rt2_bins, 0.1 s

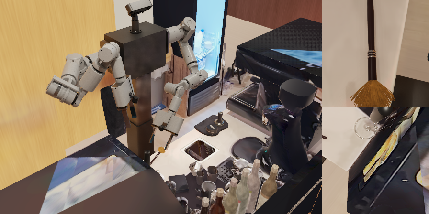R 457 -397 418, 31 0 -95, 61 -77 20, 94. L 373 -164 86, 16 -65 -74, -97 -23 0, 94. Base. Camera 1406 -1083 1282, -61 55 -56, 67 74 0

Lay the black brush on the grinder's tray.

0 128 128 128 128 128 128 0 131 129 124 130 128 130 109 128 128 128
